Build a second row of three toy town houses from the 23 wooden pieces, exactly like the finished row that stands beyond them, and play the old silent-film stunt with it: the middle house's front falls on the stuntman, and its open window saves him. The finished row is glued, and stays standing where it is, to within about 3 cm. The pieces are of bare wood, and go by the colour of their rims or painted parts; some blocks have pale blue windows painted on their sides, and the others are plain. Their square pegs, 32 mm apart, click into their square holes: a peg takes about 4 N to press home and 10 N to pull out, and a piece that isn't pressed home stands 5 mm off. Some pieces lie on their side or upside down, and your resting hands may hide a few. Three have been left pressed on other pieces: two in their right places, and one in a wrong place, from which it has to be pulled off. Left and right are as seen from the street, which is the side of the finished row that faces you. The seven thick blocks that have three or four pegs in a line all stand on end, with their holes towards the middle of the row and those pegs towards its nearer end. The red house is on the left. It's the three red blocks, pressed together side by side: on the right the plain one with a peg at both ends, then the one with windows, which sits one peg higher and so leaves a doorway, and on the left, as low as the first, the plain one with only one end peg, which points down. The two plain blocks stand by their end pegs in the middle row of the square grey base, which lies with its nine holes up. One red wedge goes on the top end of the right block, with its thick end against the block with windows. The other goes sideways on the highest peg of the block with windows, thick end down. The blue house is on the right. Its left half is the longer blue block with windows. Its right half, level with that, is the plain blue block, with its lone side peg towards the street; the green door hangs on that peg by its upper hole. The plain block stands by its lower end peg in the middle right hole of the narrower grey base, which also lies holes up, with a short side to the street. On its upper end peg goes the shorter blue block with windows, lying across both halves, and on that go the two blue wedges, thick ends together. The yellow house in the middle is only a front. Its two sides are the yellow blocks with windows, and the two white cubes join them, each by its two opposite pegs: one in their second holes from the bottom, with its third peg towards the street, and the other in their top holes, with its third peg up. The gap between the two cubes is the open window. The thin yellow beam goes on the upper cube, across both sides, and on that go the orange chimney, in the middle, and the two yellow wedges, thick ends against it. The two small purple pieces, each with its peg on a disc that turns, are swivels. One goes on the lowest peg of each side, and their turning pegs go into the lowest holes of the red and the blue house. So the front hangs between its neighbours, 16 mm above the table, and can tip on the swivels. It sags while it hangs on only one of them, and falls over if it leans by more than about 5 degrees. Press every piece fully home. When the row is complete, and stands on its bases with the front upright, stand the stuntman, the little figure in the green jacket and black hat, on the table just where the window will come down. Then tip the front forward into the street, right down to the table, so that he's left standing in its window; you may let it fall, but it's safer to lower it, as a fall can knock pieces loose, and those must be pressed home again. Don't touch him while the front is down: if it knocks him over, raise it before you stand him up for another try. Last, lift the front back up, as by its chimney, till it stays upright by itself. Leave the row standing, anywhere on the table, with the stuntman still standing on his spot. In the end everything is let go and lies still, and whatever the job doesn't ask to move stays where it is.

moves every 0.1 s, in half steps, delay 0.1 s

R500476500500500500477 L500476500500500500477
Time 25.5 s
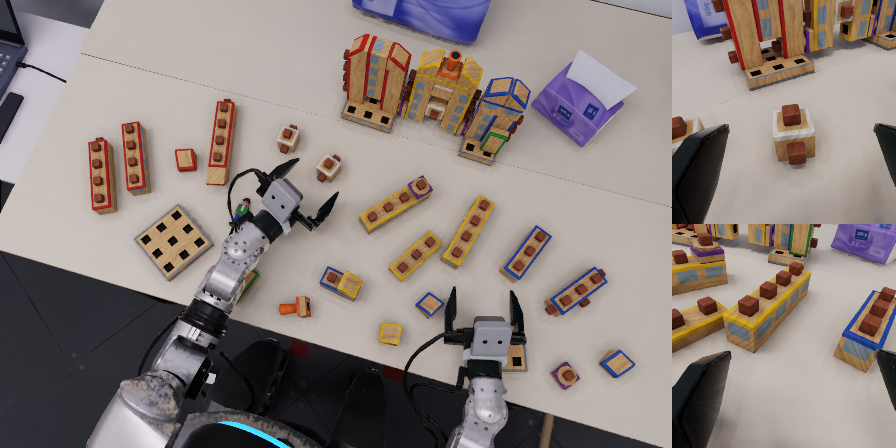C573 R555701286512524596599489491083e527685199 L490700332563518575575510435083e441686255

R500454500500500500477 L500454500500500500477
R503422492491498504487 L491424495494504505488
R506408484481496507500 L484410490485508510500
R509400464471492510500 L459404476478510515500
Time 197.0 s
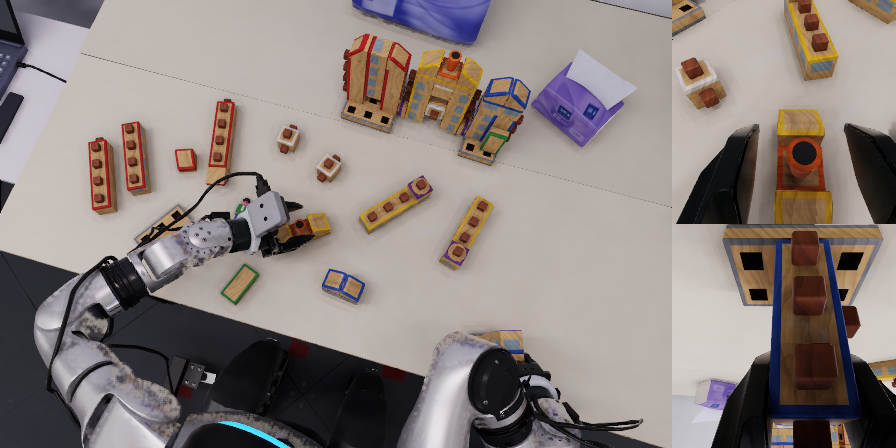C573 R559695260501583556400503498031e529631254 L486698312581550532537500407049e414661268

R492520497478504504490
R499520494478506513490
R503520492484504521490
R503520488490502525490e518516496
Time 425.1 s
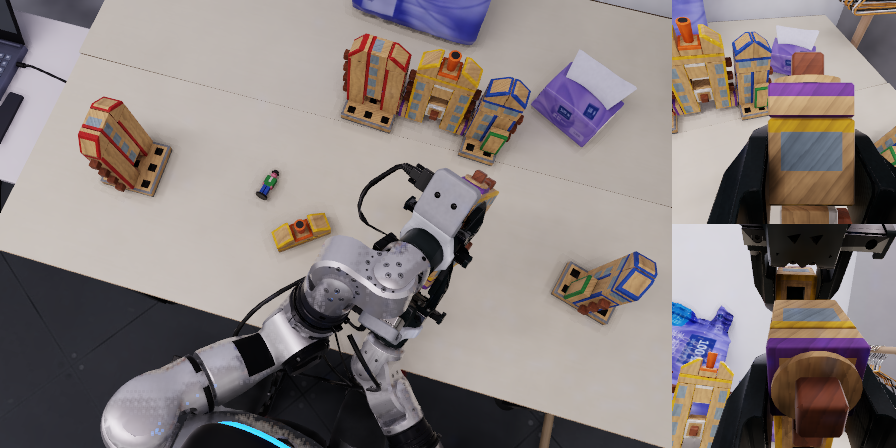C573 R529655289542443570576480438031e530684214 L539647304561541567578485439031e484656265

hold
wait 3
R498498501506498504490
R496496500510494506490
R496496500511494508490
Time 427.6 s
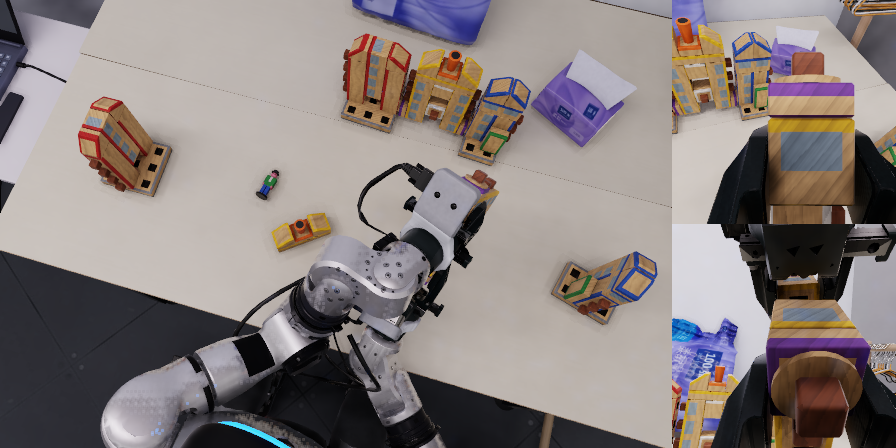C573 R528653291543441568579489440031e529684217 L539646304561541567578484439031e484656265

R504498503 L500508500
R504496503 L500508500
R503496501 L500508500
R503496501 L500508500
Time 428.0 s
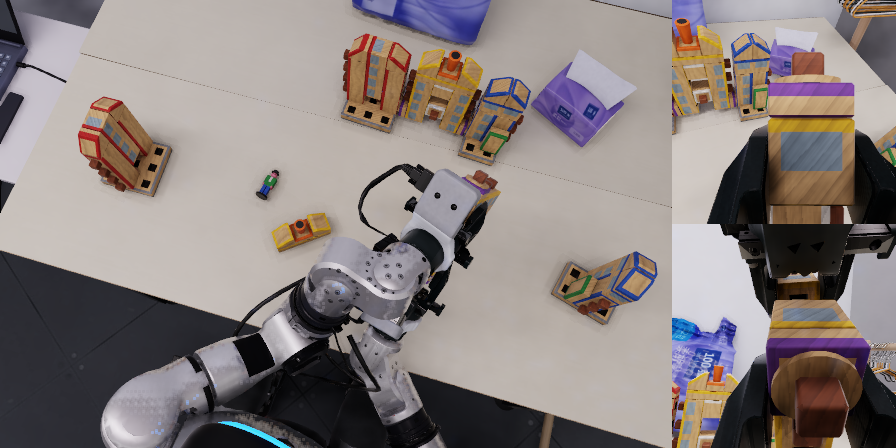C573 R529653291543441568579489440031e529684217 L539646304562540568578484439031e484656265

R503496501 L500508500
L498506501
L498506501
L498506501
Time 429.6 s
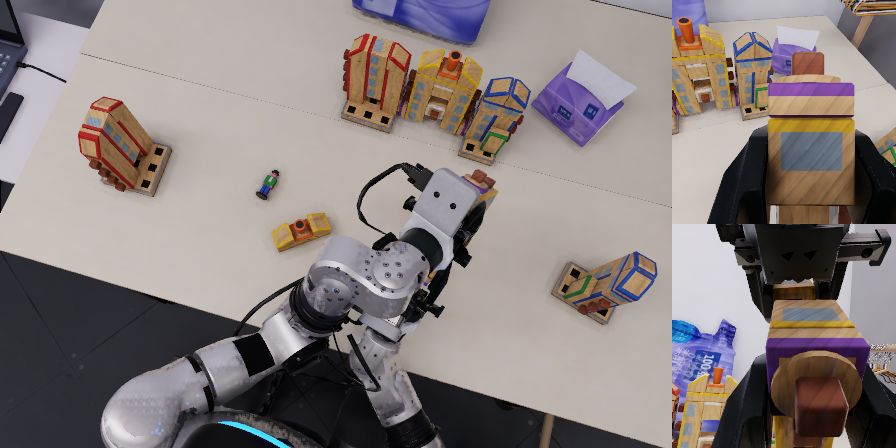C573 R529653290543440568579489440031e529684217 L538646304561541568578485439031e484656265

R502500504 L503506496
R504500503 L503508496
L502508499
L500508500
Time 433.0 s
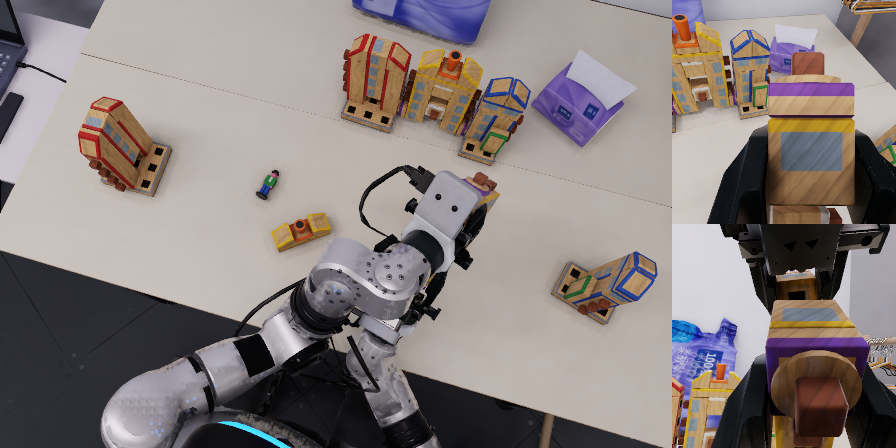C573 R528655290544441567580492440031e528685216 L539647304562541567577484439031e484656264

R504492505
R504492505
R505494506
R507496505 L499502498498502501490
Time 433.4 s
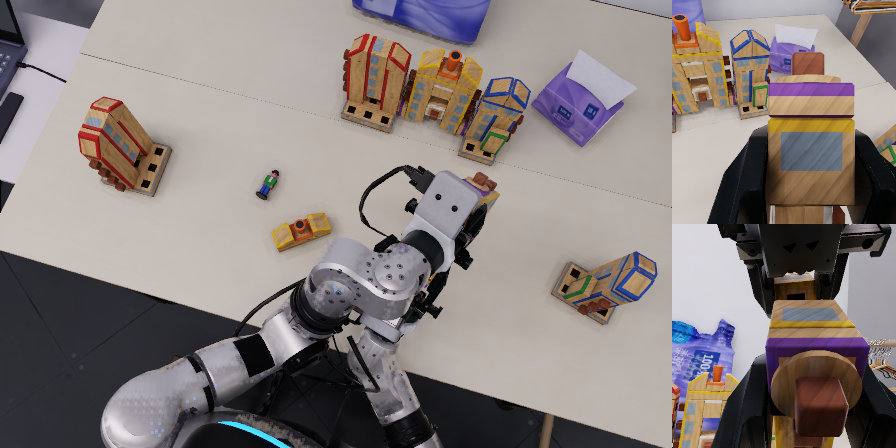C573 R529654290544440567579491439031e528685217 L539647304562541567577484439031e484656264

R507496505 L501502497
R506496504 L501504497
R504494505 L503506496
R504494505 L503506496
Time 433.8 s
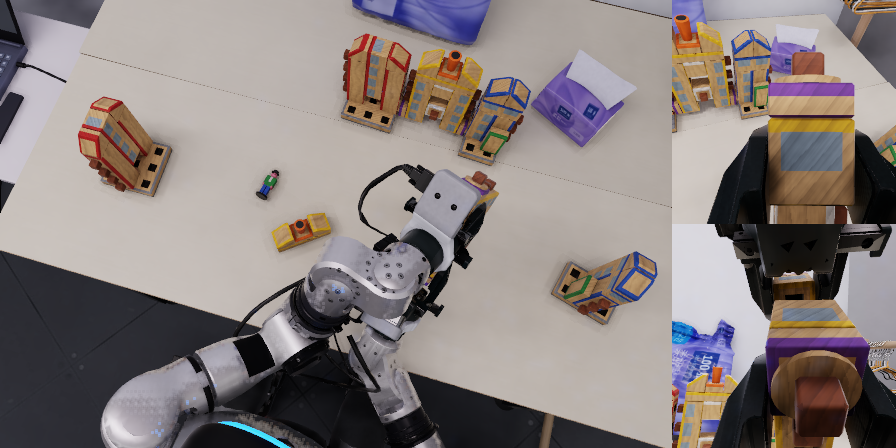C573 R529654291544440567579491439031e529684217 L539647304561541567578484439031e484656264

R504494503 L503506496
R504494503 L502506495
R504496503 L502508495
R504494503 L501506497
R503494501 L501506497
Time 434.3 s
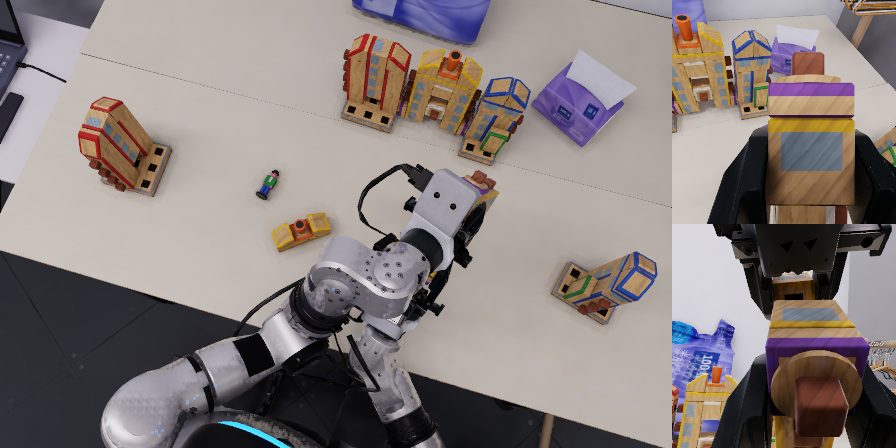C573 R529654291544440567579491439031e529684217 L539647304561541567578484439031e484656265

R503496501 L501506497
R503496501 L503506496
R503496501 L501506497
R499500498 L501504497
R496504495 L500500500
R496506495
R496504491
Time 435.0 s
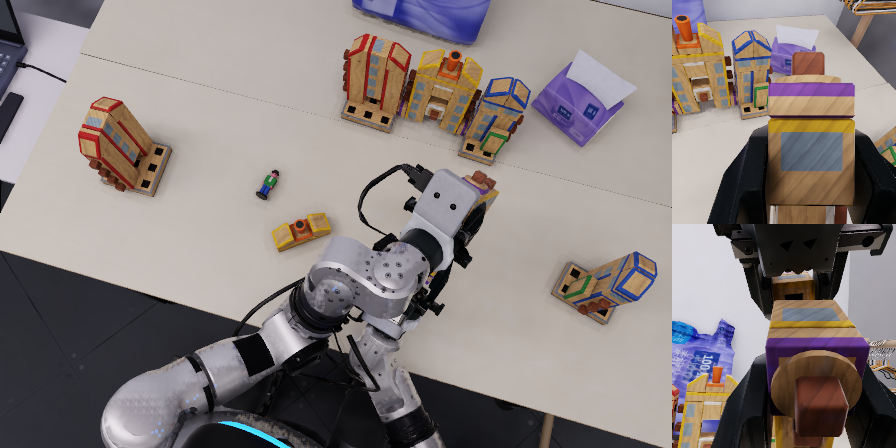C573 R529654291544440567579491440031e529684217 L539647304561541567578484439031e484656265

R496502487
R497500490
R496498495 L500494500
R497500499 L500494500
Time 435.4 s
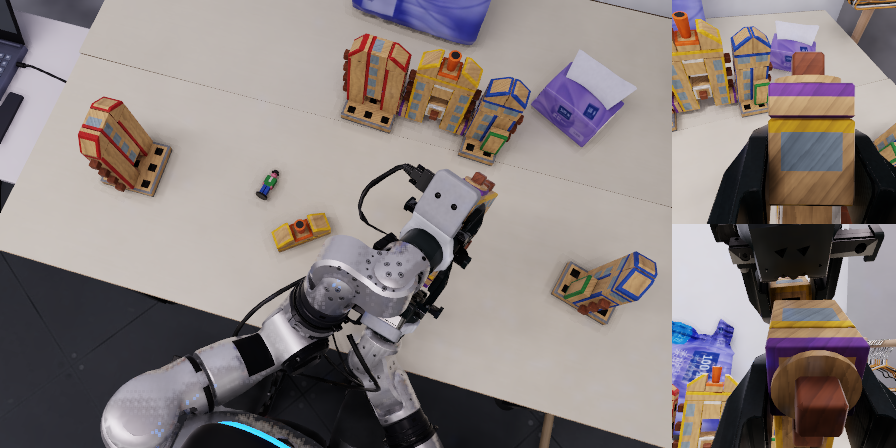C573 R529654290545440566579492439031e528685217 L539648304561542567577485438031e484656265

R498498501 L500496500
R499496503
R501498502
R502498504
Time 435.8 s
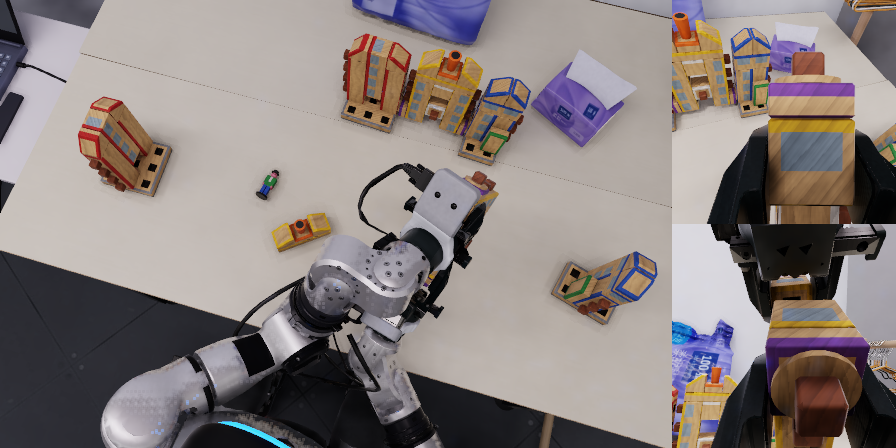C573 R529654290545440566579492439031e528684217 L539647304562542567577484439031e484656265

R502496504 L499502498
R502496504 L501506497
R504498503 L501508497
L501510497
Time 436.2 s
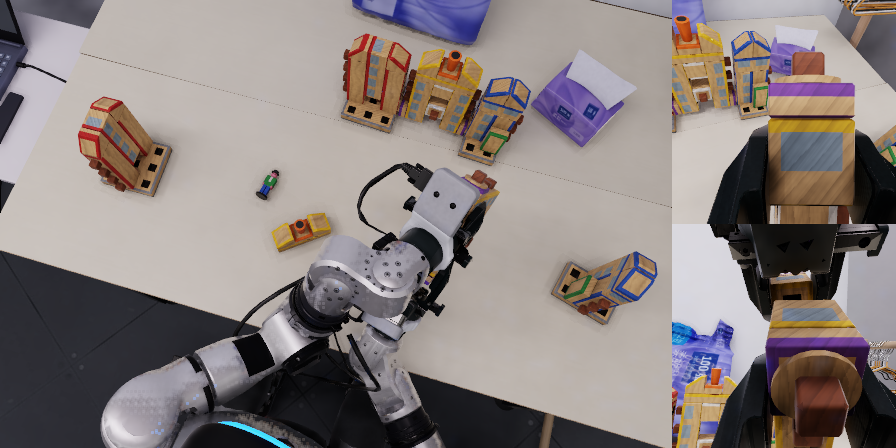C573 R529654291545440566579491439031e529684217 L539647304562541567577484439031e484656265

L501510497e495502507
L501510497e495502507
L505510496
L503512496
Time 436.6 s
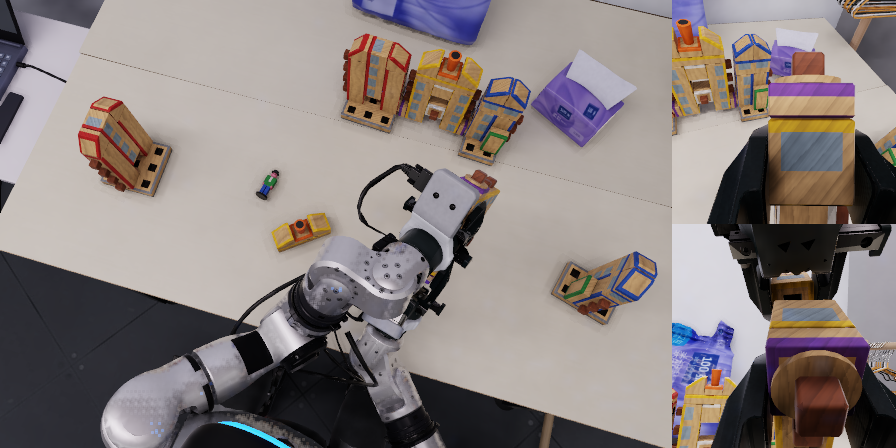C573 R529653291544440566579491439031e529684218 L539646304562540568578484439031e484656265

L503512496
L501510497
L501510497
R497504495 L501510497
R496506491 L501510497
R492508488 L501508497
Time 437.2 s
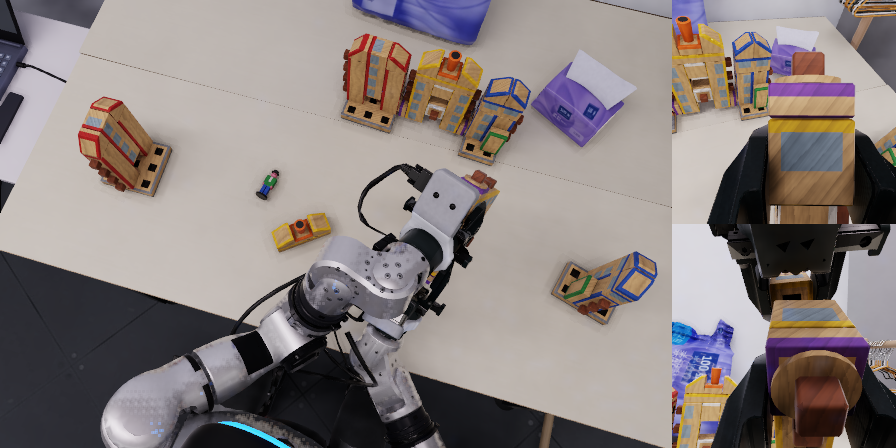C573 R530654291545440567579492439031e529684217 L539647304561541567578484439031e484656265

R490506489 L502506499
R490504489
R486504489502496499490
R483506488504494498490
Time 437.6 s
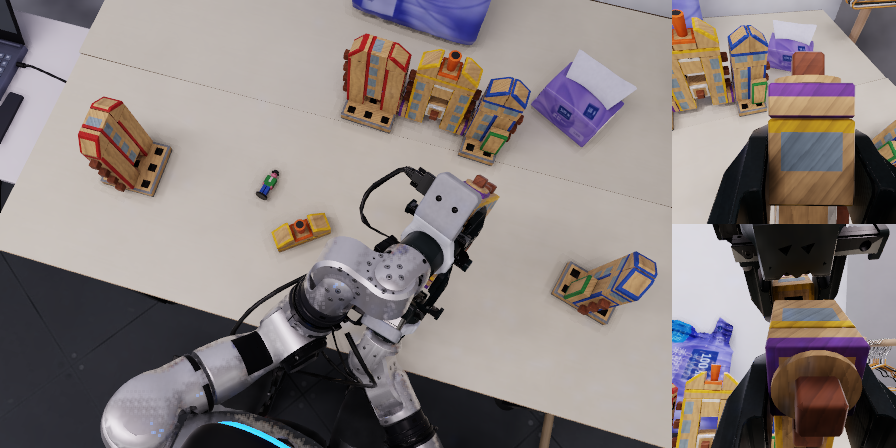C573 R529655290545440566579492439031e528685216 L539648303562542566577485438031e484657265

R484506490502494499490 L499496503
R488506493 L498496501
R493506495 L498496501
R494504496 L498496501
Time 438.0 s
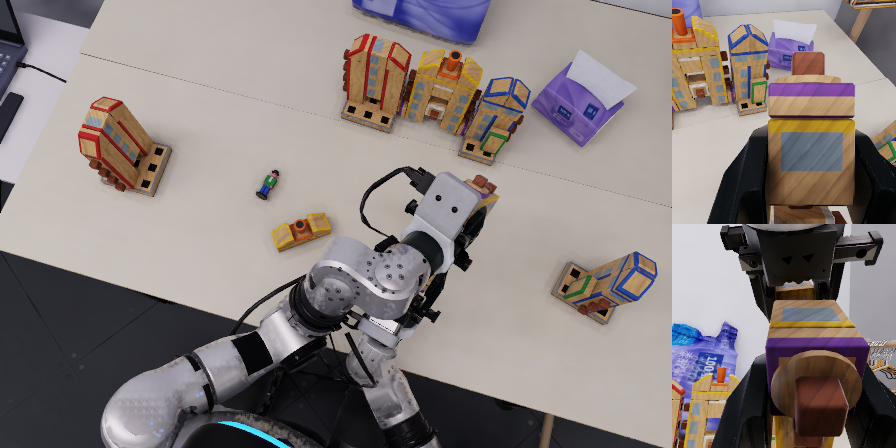C573 R528655289543439567580492441031e528685216 L539648303562542566577484438031e483657265

R494504496
R494504496
R496502497
hold
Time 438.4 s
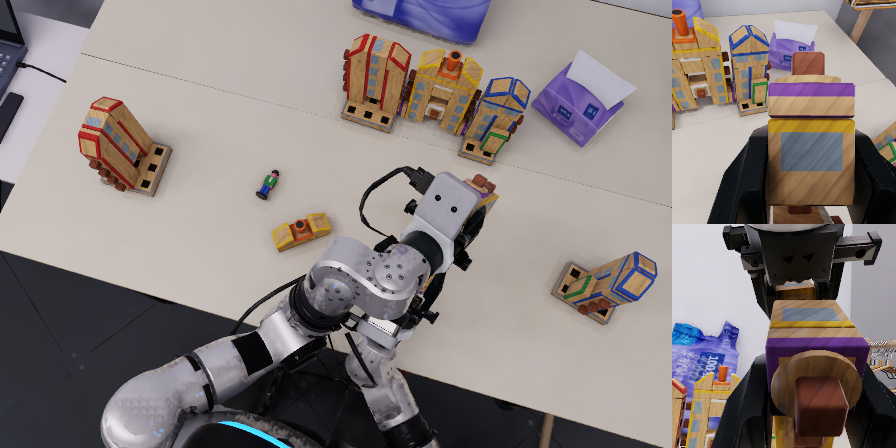C573 R527655288543439567581492441031e528685215 L539648303562542566577484438031e483657265

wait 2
R504500503499504498490
R508500507497508499490
R508500507496510497490
R510500506496508497490
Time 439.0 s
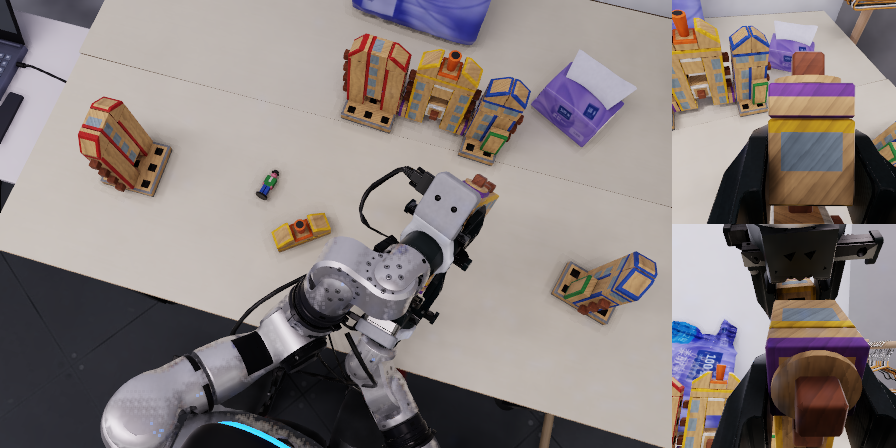C573 R527656289544440567579491440031e528685215 L539648303562542567577484438031e483657265

R507498505
R505496506
R505496506
R506496508
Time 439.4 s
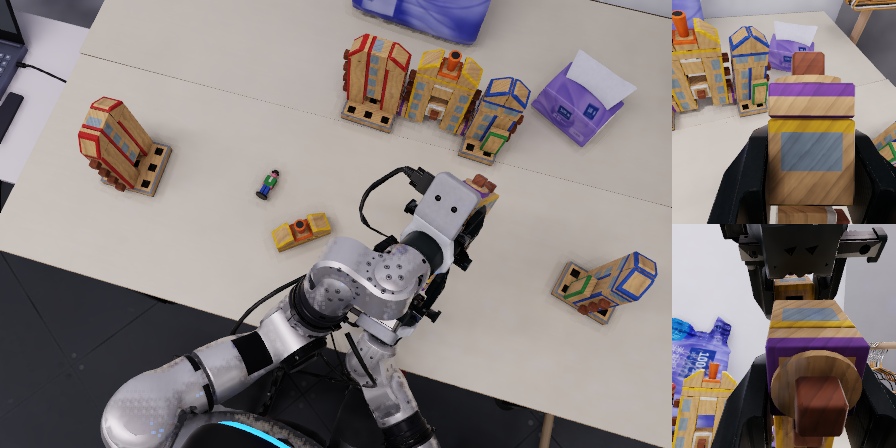C573 R528655289545440566577489438031e528685216 L539648303562542567577484438031e484657265

R506496508
R506498508
R506498508 L502502499499500503490
R506498508
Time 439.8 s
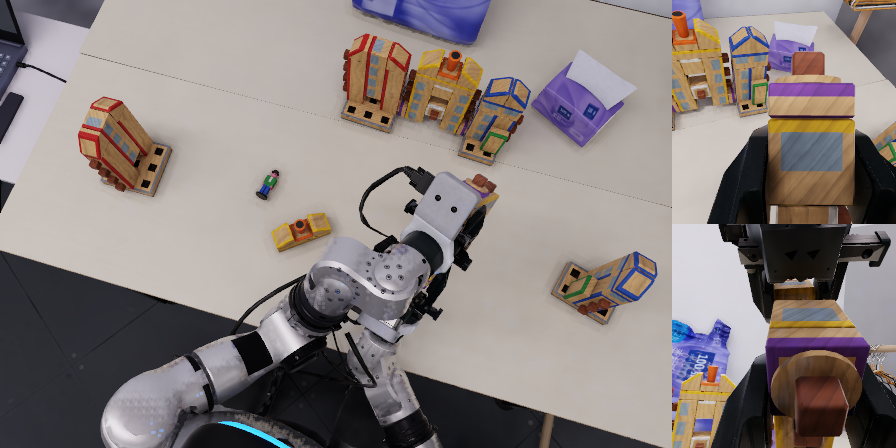C573 R529654290544439566577489437031e528685217 L539648303562542567577485438031e484657265

R506498508 L502506499
R506498508 L501510497
R505496506 L501508497
R504496505 L501508497
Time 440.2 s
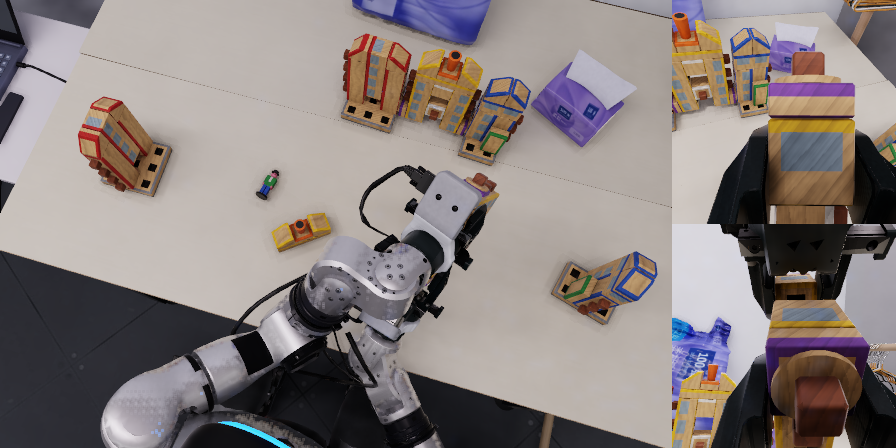C573 R529654290545440566577489438031e528684217 L539648304561542567578485439031e484656265

R504496505 L501508497
R506496504 L501508497
R504496505 L501508497
R504496503 L501508497
R504496503 L501510497
